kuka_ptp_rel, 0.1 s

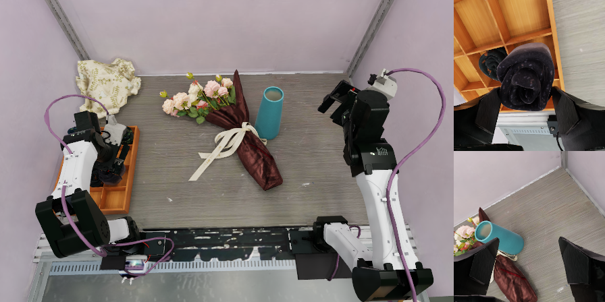R joints 0 51 62 -27 14 24, 309 -325 342, 93 -22 -28, -31 -90 -32, 86. L joints 16 74 53 -51 0 32, 231 397 113, 32 10 -94, -24 -95 -18, 67. Camera -184 -7 953, 49 0 -87, -1 -100 -1

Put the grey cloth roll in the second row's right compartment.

L: GRIP(26.7)
